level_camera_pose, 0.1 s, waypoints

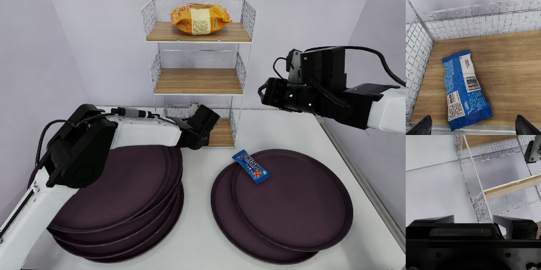R 192 293 514, -27 40 87, -94 -32 -14, 58. L -41 509 589, -12 56 82, 99 15 4, 79. Camera 589, 1 66 75, 100 -1 0
R548573378473540587406468486058 L490627397488556582599515504079

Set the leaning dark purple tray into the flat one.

R558586374457553574411460477050 L493626393494553585595529488071
